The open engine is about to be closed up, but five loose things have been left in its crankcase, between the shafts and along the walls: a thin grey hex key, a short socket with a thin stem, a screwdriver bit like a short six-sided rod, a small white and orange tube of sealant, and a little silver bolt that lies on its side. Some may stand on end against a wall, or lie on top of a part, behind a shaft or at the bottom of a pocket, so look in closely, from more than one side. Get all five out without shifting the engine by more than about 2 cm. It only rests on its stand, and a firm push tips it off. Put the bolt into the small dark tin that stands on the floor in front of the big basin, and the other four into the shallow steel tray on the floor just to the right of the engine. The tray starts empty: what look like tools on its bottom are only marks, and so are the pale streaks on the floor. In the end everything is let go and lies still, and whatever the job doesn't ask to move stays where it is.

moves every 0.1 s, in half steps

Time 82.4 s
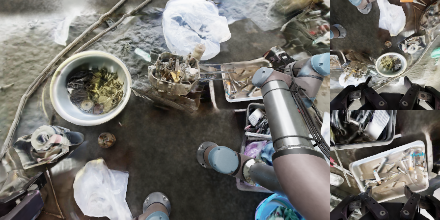C579 R648685328506596526402500521088 L440573231495589546400498491087

hold
hold
hold
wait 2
R500504500
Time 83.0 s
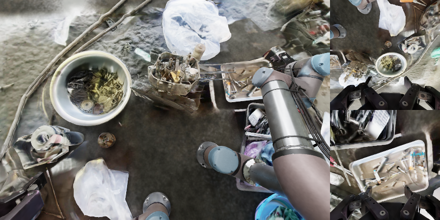C579 R648685329506596527402500521088 L440573231495589546400498491087

hold
hold
hold
hold
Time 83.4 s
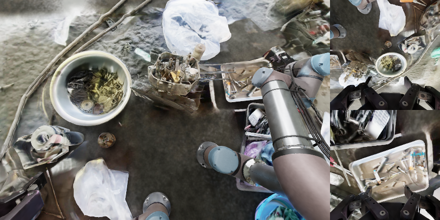C579 R648685329506596526402500521088 L440573231495589546400498491087

hold
hold
hold
